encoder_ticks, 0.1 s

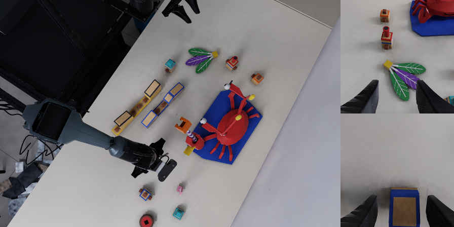R joints 16 120 -76 3 50 19, 378 -211 33, 2 1 -100, -10 -99 -1, 50. L joints -5 38 -26 -7 31 7, 233 279 204, 77 -7 -64, -11 -99 -1, 43. Camera 453 -195 964, -12 18 -98, 84 55 0
2233,3419,1182,2077,2620,2260,50,1992,2481,1753,1971,2399,2133,43

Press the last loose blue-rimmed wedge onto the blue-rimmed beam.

2234,3431,1194,2077,2601,2258,51,1992,2481,1753,1971,2399,2133,44
